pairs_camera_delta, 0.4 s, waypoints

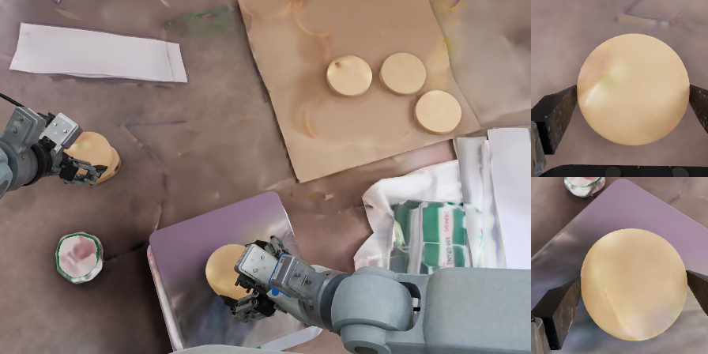R -45 144 1033, -57 -5 82, 45 -85 27, 84. L -315 -39 1195, 28 -10 96, 82 55 -18, 84. Camera 1192, 0 -30 -96

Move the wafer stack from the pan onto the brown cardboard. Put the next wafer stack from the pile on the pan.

R: position x=+100 y=-107 z=+44 rotation rx=-0.2 ry=+3.8 rz=+12.1 grip=-15 | L: position x=+77 y=+43 z=-77 rotation rx=+0.1 ry=+0.0 rz=-0.2 grip=-16
